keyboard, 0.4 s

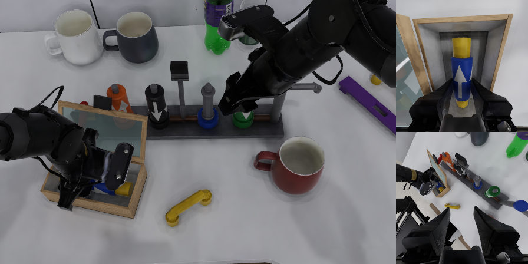R 54 498 349, -46 88 11, 72 29 63, 49. L -216 692 301, -3 99 10, -22 9 -97, 36. Camera 719, -1 86 51, 100 2 0

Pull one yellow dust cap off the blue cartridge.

L> d1 r27 x14
